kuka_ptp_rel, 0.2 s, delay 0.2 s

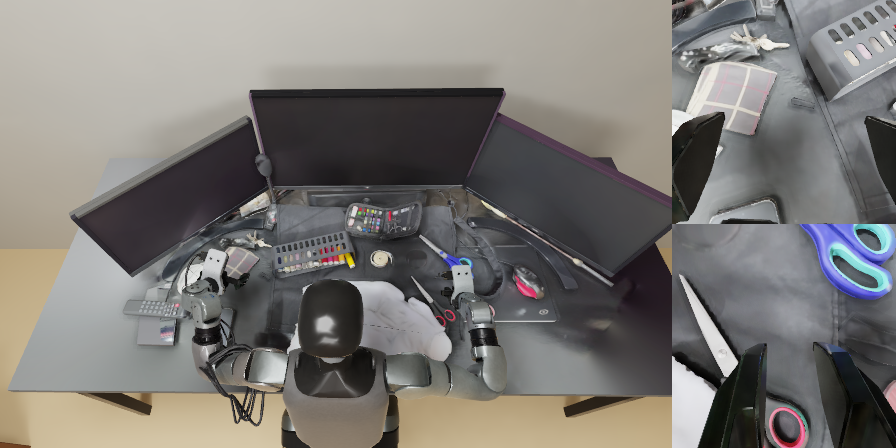R joints -12 -65 -10 -4 64 55 7, 292 -313 83, 63 5 -77, 7 -100 -1, 24. L joints -21 55 37 -23 -5 83 -67, 282 298 172, 73 -25 -63, -30 -95 4, 82. Camera -188 -16 1130, 55 4 -83, 5 -100 -1

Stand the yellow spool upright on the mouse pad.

R: PTP_REL {A1 -2.93, A2 3.15, A3 2.05, A4 -3.55, A5 1.17, A6 0.99, A7 -4.84}
R: GRIP(16.9)
